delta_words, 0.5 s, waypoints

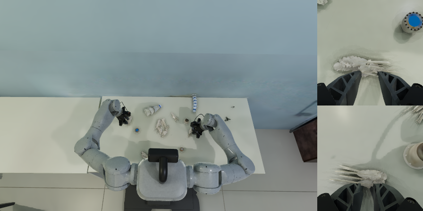R 266 1321 477, -35 93 6, 18 1 98, 14. L -232 1321 561, 29 96 -3, -7 -1 -100, 25. Camera 1334, 1 88 47, 100 -1 0

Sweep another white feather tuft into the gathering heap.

R left 20 up 1 away 5 tipaway 1 ccw 1 open 1 L right 31 up 1 near 2 cw 1 open 1
